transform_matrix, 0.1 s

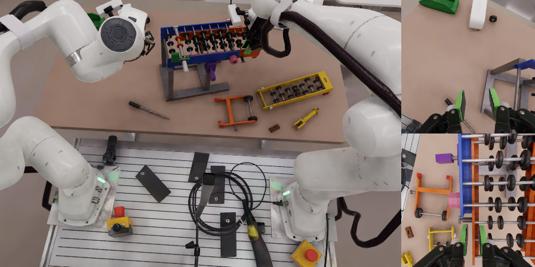R 427 -154 202, -8 28 -96, 96 27 0, 17. L 343 214 260, 55 15 -82, 52 -83 19, 38. Camera -258 -27 1010, 40 1 -92, 6 -100 1
right matrix: -0.255 0.964 -0.076 0.427 0.923 0.266 0.277 -0.154 0.287 0.001 -0.958 0.202; gripper: 0.017
left matrix: 0.653 0.522 0.549 0.343 0.535 -0.831 0.154 0.214 0.536 0.194 -0.821 0.260; gripper: 0.038

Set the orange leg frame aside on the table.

right matrix: -0.240 0.969 -0.064 0.409 0.944 0.248 0.216 -0.165 0.225 -0.009 -0.974 0.219
